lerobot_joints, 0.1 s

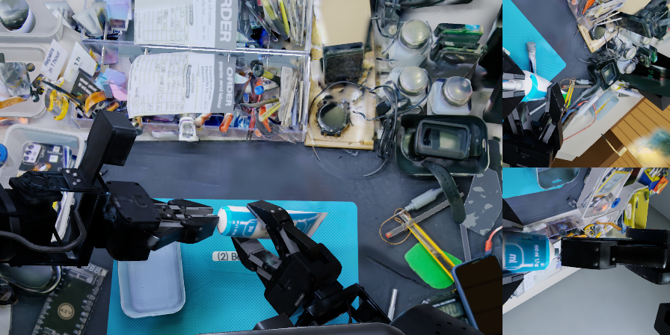R joints 3 -43 67 -127 23 30 -21, 298 6 156, 78 57 -25, 55 -44 71, 44. L joints -56 67 -90 -122 88 26 -12, 297 66 191, 4 -83 -55, -72 -41 56, 11. Camera 132 16 1118, 24 -1 -97, -5 -100 0
{"right_j1.pos": 2.5, "right_j2.pos": -43.2, "right_j3.pos": 66.6, "right_j4.pos": -126.7, "right_j5.pos": 23.5, "right_j6.pos": 29.7, "right_j7.pos": -21.2, "right_grip.pos": 41, "left_j1.pos": -56.3, "left_j2.pos": 67.4, "left_j3.pos": -90.2, "left_j4.pos": -122.3, "left_j5.pos": 87.8, "left_j6.pos": 25.9, "left_j7.pos": -12.2, "left_grip.pos": 10}

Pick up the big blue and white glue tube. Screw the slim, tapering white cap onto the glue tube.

{"right_j1.pos": 2.5, "right_j2.pos": -43.2, "right_j3.pos": 66.6, "right_j4.pos": -126.6, "right_j5.pos": 23.5, "right_j6.pos": 29.5, "right_j7.pos": -21.2, "right_grip.pos": 0, "left_j1.pos": -55.8, "left_j2.pos": 66.3, "left_j3.pos": -90.4, "left_j4.pos": -121.8, "left_j5.pos": 87.6, "left_j6.pos": 25.6, "left_j7.pos": -11.7, "left_grip.pos": 0}
